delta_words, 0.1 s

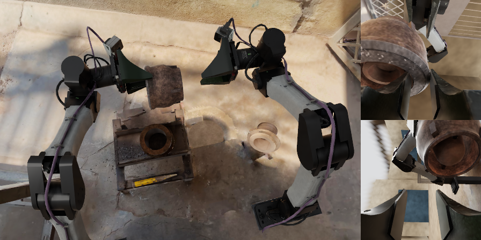R 68 718 334, -99 -1 -16, -1 100 2, 43. L -88 719 330, 97 -1 23, -4 -99 11, 27. Camera 1328, 0 96 28, 100 0 0

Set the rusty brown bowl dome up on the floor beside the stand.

R left 4 down 8 away 1 tipnear 2 tipright 1 close 1 L left 1 up 35 near 12 tipaway 6 cw 1 close 27
